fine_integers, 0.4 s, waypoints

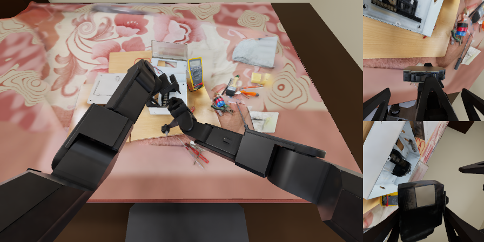R 629 51 187, 90 36 -26, 7 46 88, 57. L 623 81 229, 7 -46 -89, 33 -83 45, 99. Base. Camera 218 27 751, 50 0 -87, 0 -100 0
62853,5063,18653,7425,18279,10511,5731,62329,8076,22922,26219,4618,-167,9919,0,0,0

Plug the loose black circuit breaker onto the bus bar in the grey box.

62844,5061,18640,7434,18285,10490,3508,62726,8355,22519,26312,4564,114,9904,0,0,-2
